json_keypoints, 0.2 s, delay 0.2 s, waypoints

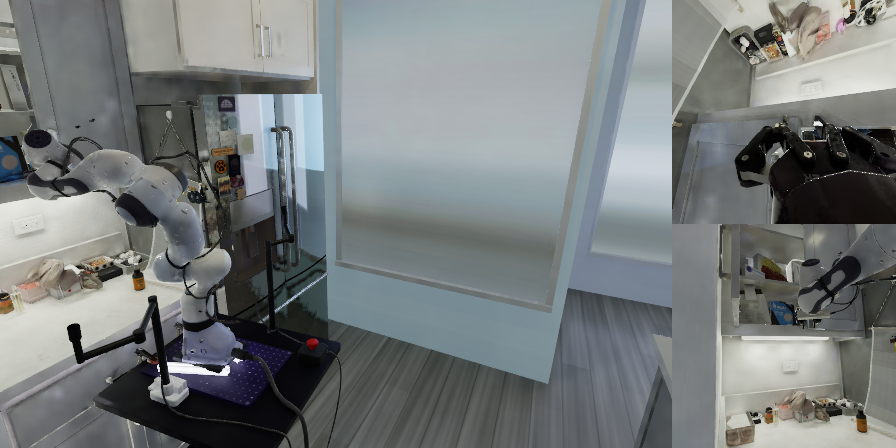R 613 25 530, 70 -46 -55, 54 84 -2, 52. Camera -919 965 826, 35 -89 -31, -93 -37 0
{"arm": {"points": [528.2, 80.2, 595.1, 593.3, -4.9, 530.2, 631.8, 55.7, 529.1]}}

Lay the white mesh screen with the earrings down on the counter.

{"arm": {"points": [489.0, 88.6, 609.9, 555.1, 4.3, 544.9, 593.6, 65.2, 545.0]}}
